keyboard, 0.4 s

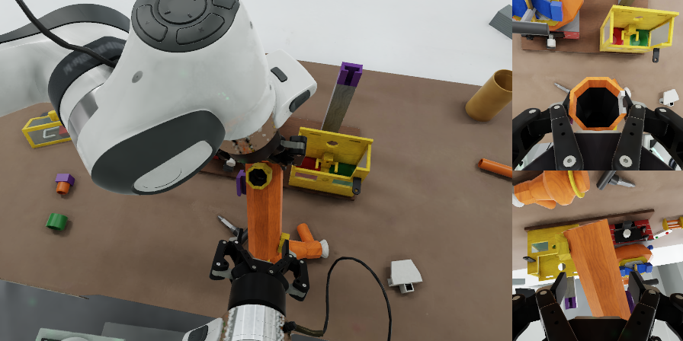R 16 542 149, 8 59 80, -97 -16 21, 75. L 19 473 259, 19 96 20, 97 -16 -18, 59. Camera 763, 1 89 46, 100 -1 0

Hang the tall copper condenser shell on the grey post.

R> d8 r33 s1 k2 e9 j14 L> d34 r26 w29 i1 e16 l4 x40
